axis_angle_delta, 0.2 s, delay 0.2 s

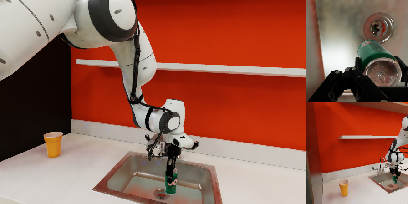R 579 -266 6, 0 0 -100, 100 1 0, 57. Camera -91 -347 437, 95 26 -15, 27 -96 5

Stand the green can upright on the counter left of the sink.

position: -3.3 5.6 12.8; rotation: -0.73 0.49 0.48 0.5; gripper: 1.8
